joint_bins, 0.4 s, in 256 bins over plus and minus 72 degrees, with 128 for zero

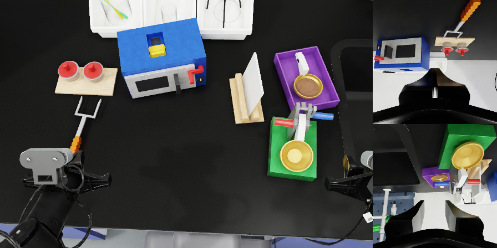R joints 6 36 -28 -6 34 11, 221 -288 187, 81 2 -59, 0 100 4, 33. L joints -46 38 -29 48 54 -65, 214 270 189, 82 2 -57, -3 100 -1, 0. Camera 0 3 845, 41 7 -91, 5 -100 -5

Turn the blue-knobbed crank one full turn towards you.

124 128 128 137 127 119 100 128 128 128 128 128 128 0
